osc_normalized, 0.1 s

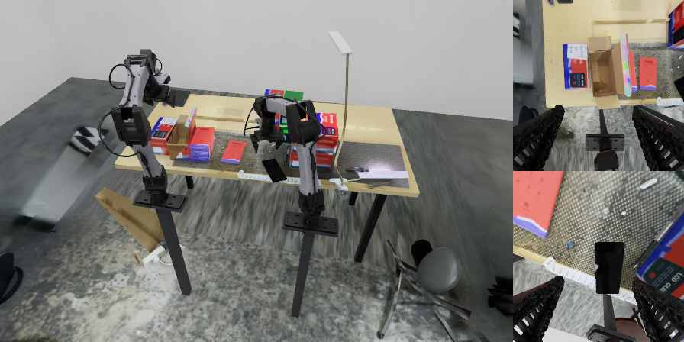R 307 -80 99, 6 5 -100, 46 -89 -1, 94. L 269 357 299, 44 -1 -90, 0 -100 1, 94. Camera -817 -261 976, 73 15 -66, 20 -98 0

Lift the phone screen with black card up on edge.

[0.027, -0.011, -0.033, -0.005, 0.010, 0.003, -1.00, 0.000, 0.000, 0.000, 0.000, 0.000, 0.000, -1.00]
